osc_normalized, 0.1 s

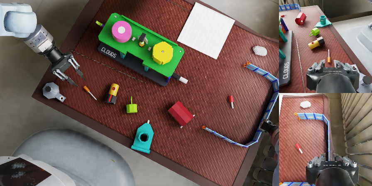R 514 -534 65, 31 0 -95, 0 -100 0, 25. L 351 113 41, -23 -67 -71, -94 34 -1, 32. Camera 266 -169 1118, 13 7 -99, 45 -89 0

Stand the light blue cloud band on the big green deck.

[-0.006, -0.003, -0.037, 0.000, 0.000, 0.000, 0.54, 0.000, 0.000, 0.000, 0.000, 0.000, 0.000, 0.40]
